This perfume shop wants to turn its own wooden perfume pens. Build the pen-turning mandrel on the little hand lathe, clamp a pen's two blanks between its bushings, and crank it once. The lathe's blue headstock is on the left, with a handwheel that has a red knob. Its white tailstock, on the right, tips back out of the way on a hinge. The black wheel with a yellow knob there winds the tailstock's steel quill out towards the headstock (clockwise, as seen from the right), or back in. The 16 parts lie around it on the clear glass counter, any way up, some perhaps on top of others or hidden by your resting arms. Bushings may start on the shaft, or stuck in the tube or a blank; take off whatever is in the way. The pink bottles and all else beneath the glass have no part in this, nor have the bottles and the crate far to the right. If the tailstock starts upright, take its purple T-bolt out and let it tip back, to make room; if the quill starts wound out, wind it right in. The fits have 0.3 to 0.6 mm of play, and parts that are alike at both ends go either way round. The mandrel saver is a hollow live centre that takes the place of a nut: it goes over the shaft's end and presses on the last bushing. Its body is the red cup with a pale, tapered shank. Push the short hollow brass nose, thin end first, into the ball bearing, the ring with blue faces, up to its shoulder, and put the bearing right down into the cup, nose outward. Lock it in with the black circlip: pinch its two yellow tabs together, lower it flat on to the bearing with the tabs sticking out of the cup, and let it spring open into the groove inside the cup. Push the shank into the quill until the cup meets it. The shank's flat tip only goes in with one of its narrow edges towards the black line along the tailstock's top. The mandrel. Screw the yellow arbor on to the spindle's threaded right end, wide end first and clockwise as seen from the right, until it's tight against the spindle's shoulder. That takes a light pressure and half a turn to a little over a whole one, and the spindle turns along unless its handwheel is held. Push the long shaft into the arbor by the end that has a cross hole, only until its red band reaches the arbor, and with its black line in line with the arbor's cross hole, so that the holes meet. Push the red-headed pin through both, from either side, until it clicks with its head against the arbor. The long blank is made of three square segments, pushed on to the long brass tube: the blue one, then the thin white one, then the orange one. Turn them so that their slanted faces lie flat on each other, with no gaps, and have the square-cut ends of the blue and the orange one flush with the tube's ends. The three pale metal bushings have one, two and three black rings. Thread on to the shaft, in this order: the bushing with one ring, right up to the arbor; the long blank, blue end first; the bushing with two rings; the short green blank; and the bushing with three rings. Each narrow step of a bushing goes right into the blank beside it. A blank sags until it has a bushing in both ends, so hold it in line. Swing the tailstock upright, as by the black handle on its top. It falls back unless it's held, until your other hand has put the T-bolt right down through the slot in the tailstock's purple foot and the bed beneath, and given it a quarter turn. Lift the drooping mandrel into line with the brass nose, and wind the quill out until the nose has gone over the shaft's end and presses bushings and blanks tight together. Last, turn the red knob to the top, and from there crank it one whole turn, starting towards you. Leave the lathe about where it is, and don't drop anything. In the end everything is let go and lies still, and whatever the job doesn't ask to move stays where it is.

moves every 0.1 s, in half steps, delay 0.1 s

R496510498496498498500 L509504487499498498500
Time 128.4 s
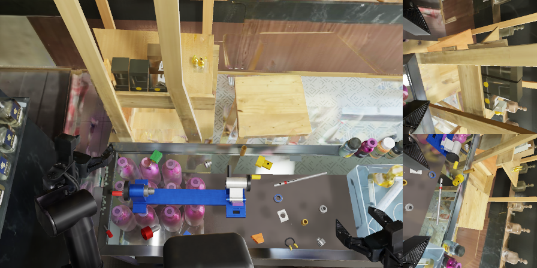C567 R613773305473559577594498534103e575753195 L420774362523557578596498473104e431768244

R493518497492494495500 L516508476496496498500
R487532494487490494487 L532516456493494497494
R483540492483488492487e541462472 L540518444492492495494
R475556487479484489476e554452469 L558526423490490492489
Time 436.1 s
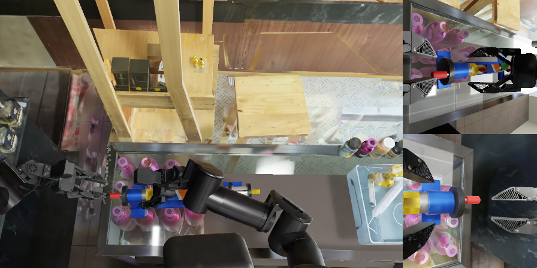C567 R451810325441581498496499600069e560752285 L423798326571571499499499400035e373700264

R477534498e478494507
R485526502
R487520501
R487518499
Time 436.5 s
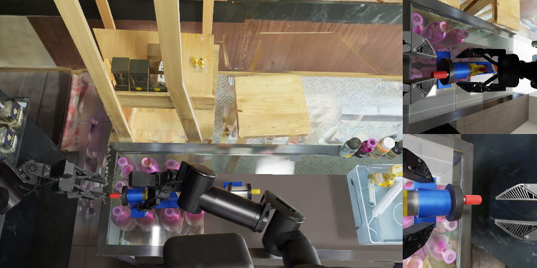C567 R447816324441581498496500600069e556752285 L423798326571571499499499400035e373700264

R492510498
R496504498
R500500500499500498460
R500500500499500498460
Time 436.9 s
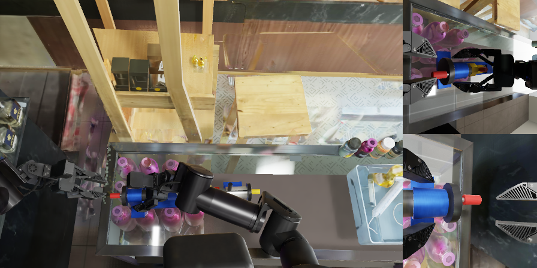C567 R446818324441581498496500600065e555752285 L423798326571571499499499400035e373700264

R500500500499500498460
R502500499500500500460
R502500499500500500460
R502500499500500500460
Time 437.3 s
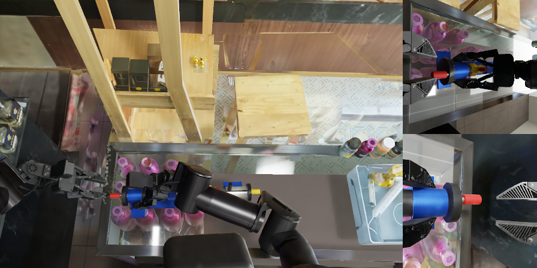C567 R446818324442581498496500600048e554751286 L423798326571571499499499400035e373700264

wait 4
R502500503
R503500505500502500490
R504500510
R504500510
R506500513500504500490
R507500515e506488513
R507500519500506500490e505486516
R508500521
R509500522
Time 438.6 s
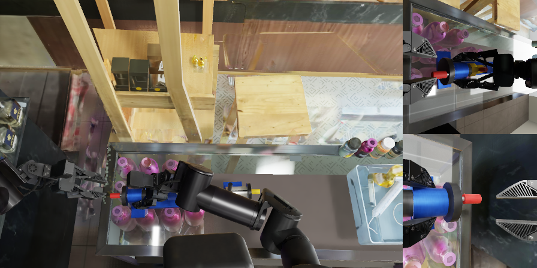C567 R446818324441581498498501600048e555750287 L423798326571571499499499400035e373700264

R510500527502506499490
R511500529502506499490
R512500530503506498490
R512498530503506498490
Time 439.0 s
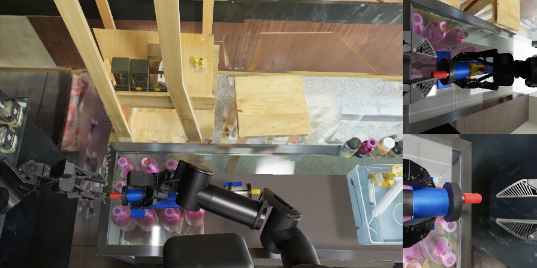C567 R446818324441581497498502600049e555750287 L423798326571571499499499400035e373700264

R512498530503506498490e505490511
R512498530503506498490
R512498530506506498490
R512498530506506498490
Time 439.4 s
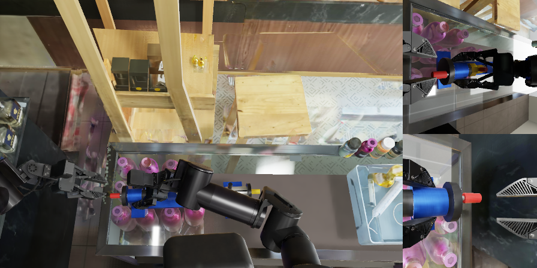C567 R446818324441581497498503600049e555749288 L423798326571571499499499400035e373700264

R512498530506506498490
R512498530506504498490
R512498530506504498490
R512498530506504498490
R512498530505506497490
R512498530505506497490
R512498530506504498490
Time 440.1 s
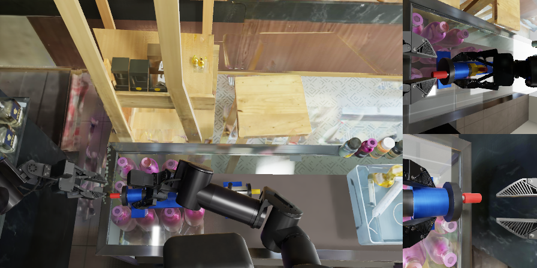C567 R446818324441581497499503600049e555750288 L423798326571571499499499400035e373700264

R512498530506504498490
R512498530506504498490
R512498530506506498490
R512498530505506497490
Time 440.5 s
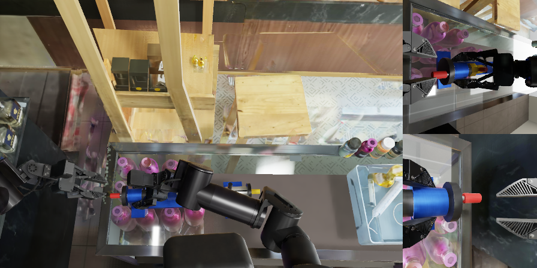C567 R446818324441581497499503600049e555749288 L423798326571571499499499400035e373700264

R512496530505506497490
R512494530504504500490
R512492530504504500490
R512490530504504500490
R510490531504506500490
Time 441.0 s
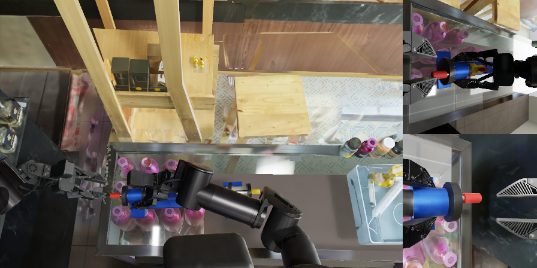C567 R446818324441581497499502600049e555749288 L423798326571571499499499400035e373700264

R512490530503506498490
R511490529503504498490e506488513
R509490530504504500490
R509490530504504500490
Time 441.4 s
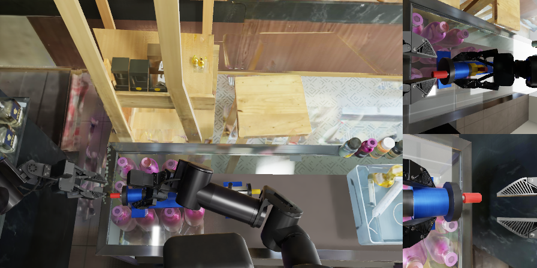C567 R446818325441581497499503600049e555749288 L423798326571571499499499400035e373700264

R509490530504504500490
R509490530504504500490
R509490530504504500490
R509490530504504500490
R509490530504504500490
R509490530504504500490
R509490530504504500490
R509490530504504500490
R508488528504504500490
R506484525504504500490
R505480523504504500490
R503478519
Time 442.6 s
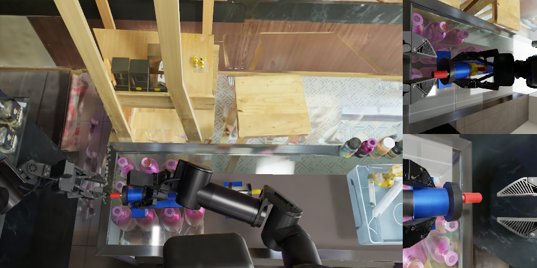C567 R446818325442581498499502600049e555749289 L423798326571571499499499400035e373700264

R500476519
R500500500500500500490
R500500500
R505504508
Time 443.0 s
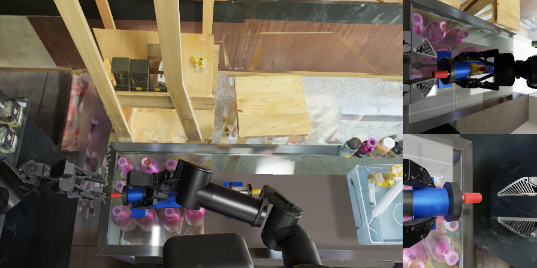C567 R446818325442582498500502600049e555749289 L423798326571571499499499400035e373700264

R504504507
R504504507
R504504507
R504504507
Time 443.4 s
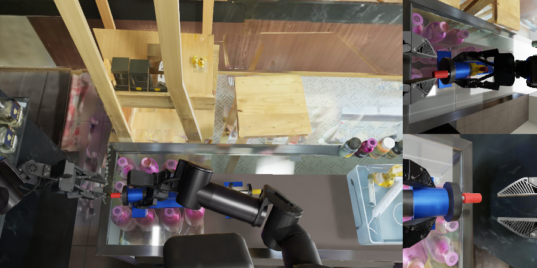C567 R446818325442581497499502600049e555749289 L423798326571571499499499400035e373700263

R504504507 L504504495500498507500
R504504507 L508506490500496514500
R504504507 L518500487503496519500
R504504507 L520498487504496526500
R504504507 L528500492503496519500
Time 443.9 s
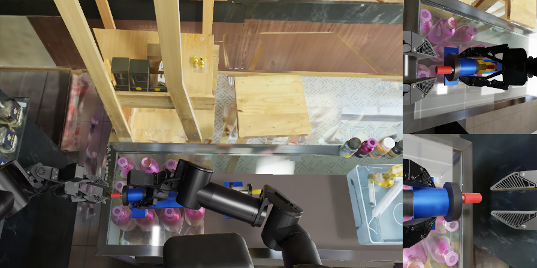C567 R446818325442581497499502600049e555749289 L424802323560580499501498400035e371699258

R504504507 L529502498503498512500
R504504507 L522512498502500506500
R504504507 L521516499
R504504507 L517522497
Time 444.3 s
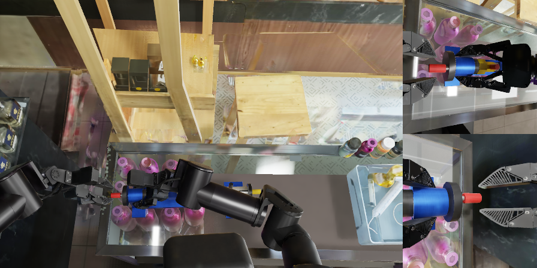C567 R446818325442581497499502600049e555749289 L428803323553585501503500400035e371699255

R504504507 L514524496
R504504507 L507514496
R504504507 L502506496
R504504507 L500502500501500502465
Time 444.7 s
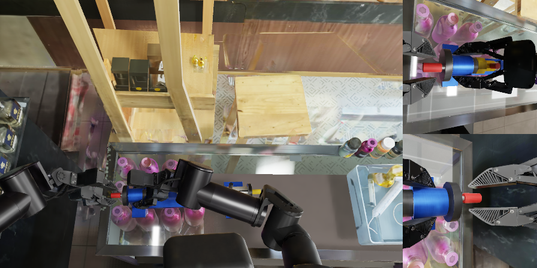C567 R446818325442581497499502600049e555749289 L430806322553585501503499400035e371698259

R504504507 L500500500501500502465
R504504507 L502498499500500500475
R504504507 L503498501501500497484
R504504507 L503498501501500497484
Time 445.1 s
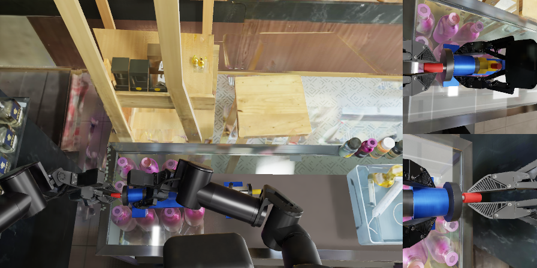C567 R446818325442581497499503600049e555749289 L430807322552585501503499400017e371698259

R504504507 L502498499500500500484
R504504507
R504504507
R504504507
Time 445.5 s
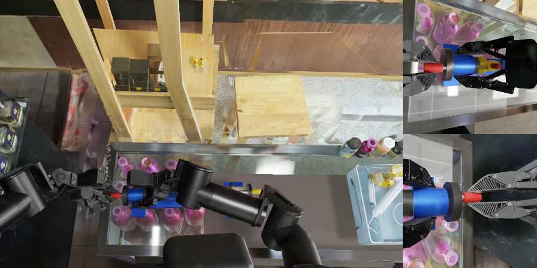C567 R446818325442581497499503600049e555749289 L430807322552585501503499400017e371698259

R504504507
R504504507
R504504507
R504504507
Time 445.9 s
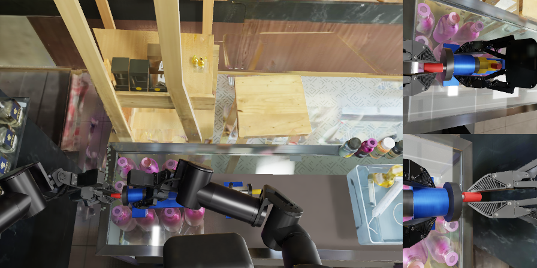C567 R446818325442581497499503600049e555749289 L430807322552585501503499400017e371698259

R504504507
R504504507
R504504507
R504504507
R504504507
R504504507
R504504507 L500498504
R504504507 L500498507
R504504507 L500498512
R504504507 L501498513
R504504507 L501500509
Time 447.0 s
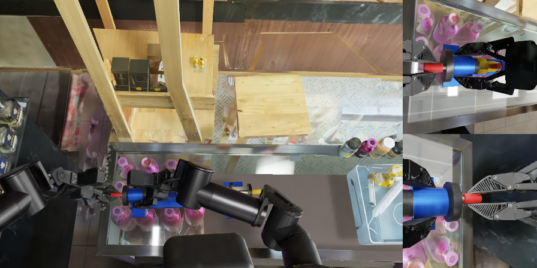C567 R446818325442581497499503600049e555749289 L430807323552585501503499400017e372698259

R504504507 L502500506
R504504507
R504504507
R504504507
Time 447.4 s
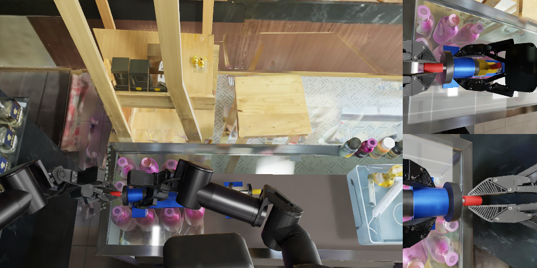C567 R446818325442581497499503600049e555749289 L430807323552585501503499400017e372698260

R504504507
R504504507
R504504507
R504504507
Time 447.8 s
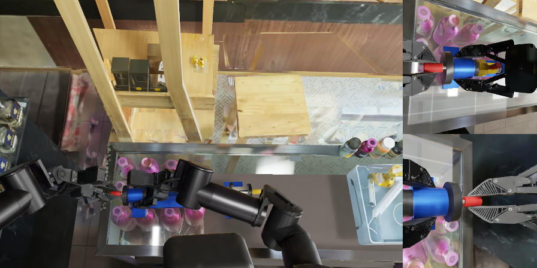C567 R446818325442581497499503600049e555749289 L430807324552585501503499400017e372698261

R504504507
R504504507
R504504507
R504504507
R504504507 L500500493
R504504507 L501500487
R504504507 L501502483
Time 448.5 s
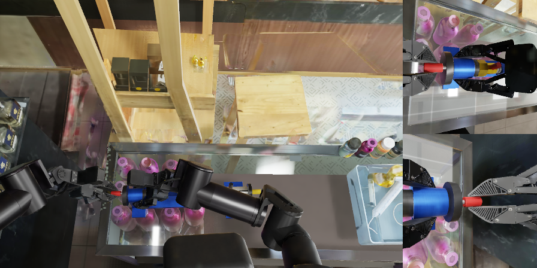C567 R446818325442581497499503600049e555749289 L430807324552585501503500400017e372698260

R504504507 L501504483
R504504507 L500506481
R504504507 L502506480
R504504507 L501506483
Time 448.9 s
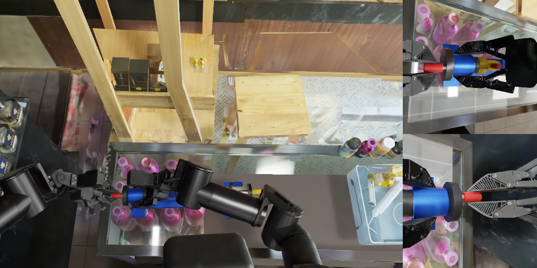C567 R446818325442581497499503600049e555749289 L430807321552585502503500400017e371698258

R504504507 L500508486
R504504507 L502510485
R504504507 L500510486
R504504507 L501508487
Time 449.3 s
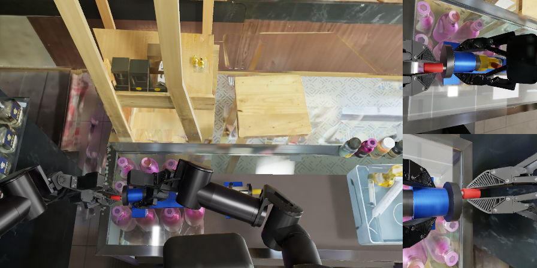C567 R446818325442581497499503600049e555749289 L430808320552585501503500400017e371699257

R504504507 L500506493
R504504507 L500504493
R504504507 L501504494
R504504507 L501504494
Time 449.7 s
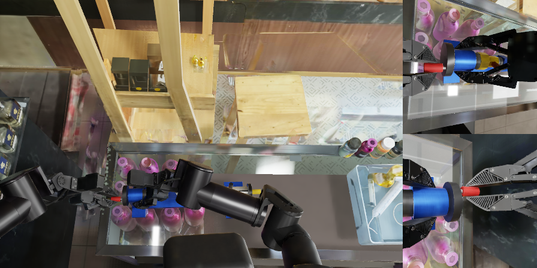C567 R446818325442581497499503600049e555749289 L430808319552585501503500400017e371699257

R504504507 L501504494
R504504507 L501504494
R504504507 L501504494
R504504507 L501504494
R504504507 L501504494
R504504507 L501504494
R504504507 L501504494
R504504507 L501504494
R504504507 L501510490
R504504507 L500514486
R504504507 L500518486
R504504507 L501516490
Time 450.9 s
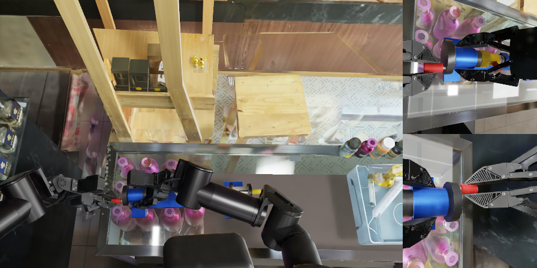C567 R446818325442581497499503600049e555749289 L430810318552585501503500400017e371699257

R504504507 L500514493
R504504507 L501512494
R504504507 L500514496
R504504507 L501514497
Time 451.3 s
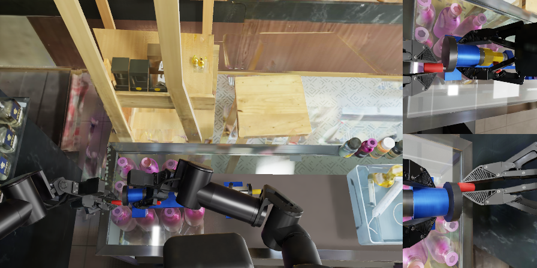C567 R446818325442581497499503600049e555749289 L430812317552585501503499400017e371699257

R504504507 L501508497
R504504507
R504504507
R504504507
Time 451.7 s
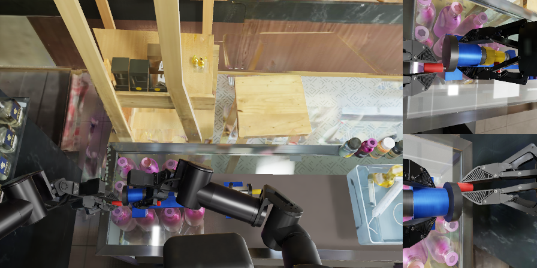C567 R446818325442581497499503600049e555749289 L430813317552585501503499400017e372699259

R504504507
R504504507
R504504507
R504504507
R504504507
R504504507
R504504507
R504504507
R504504507
R504504507 L500508500
R504504507 L500514500
R504504507 L499516503
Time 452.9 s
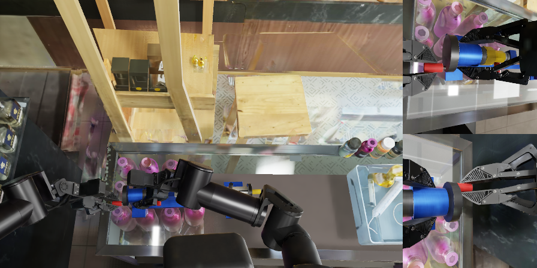C567 R446818325442581497499503600049e555749289 L430814317552585501503500400017e372700259

R504504507 L500514504
R504504507 L500512504
R504504507 L499512506
R504504507 L500512507
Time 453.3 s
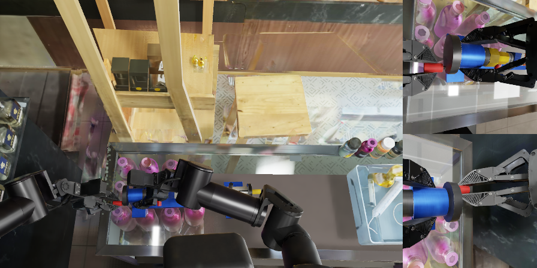C567 R446818325442581497499503600049e555749289 L430817318552585501503500400017e373700262

R504504507 L500510507
R504504507 L500506504
R504504507
R504504507
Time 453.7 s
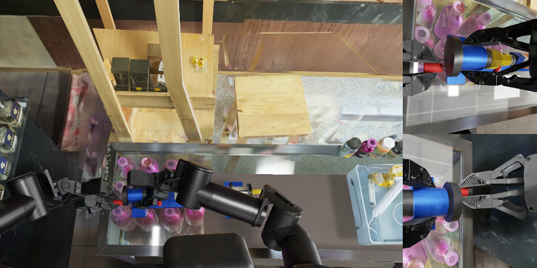C567 R446818325442581497499503600049e555749289 L430818319552585501503500400017e373700265

R504504507
R504504507
R504504507
R504504507
R504504507
R504504507
R504504507
R504504507
R504504507
R504504507
R504504507 L500504504
R504504507 L499508510
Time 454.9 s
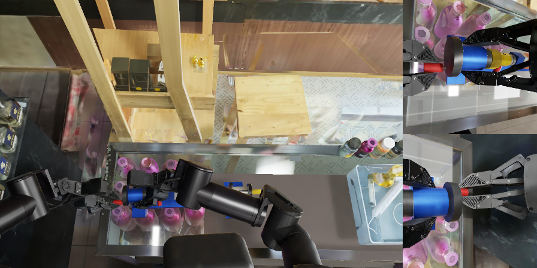C567 R446818325442581497499503600049e555749289 L430818319552585501503500400017e374700265

R504504507 L499508513
R504504507 L500508514
R504504507 L499506517
R504504507 L499506517
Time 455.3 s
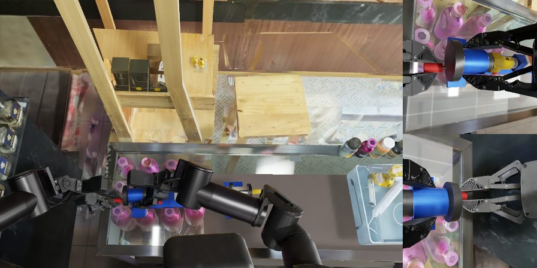C567 R446818325442581497499503600049e555749289 L430820321552585501503499400017e375700268

R504504507 L500502512
R504504507 L500500512
R504504507 L500500514
R504504507 L499500513
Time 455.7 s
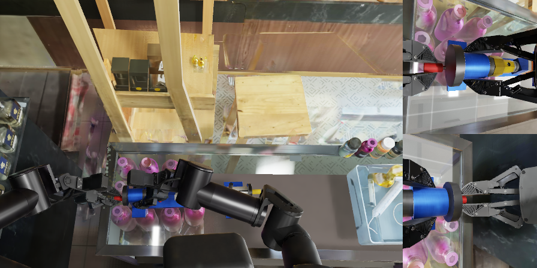C567 R446818325442581497499503600049e555749289 L430820323552585501503499400017e376701270

R504504507 L500498514
R504504507 L498496515
R504504507 L500496514
R504504507 L499498510
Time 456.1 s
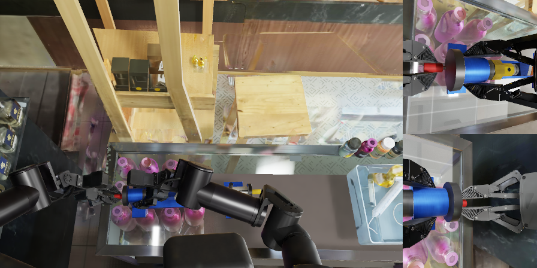C567 R446818325442581497499503600049e555749289 L430820324552585501503499400017e376701272

R504504507 L500498507
R504504507 L499498506
R504504507 L499498506
R504504507 L499498506
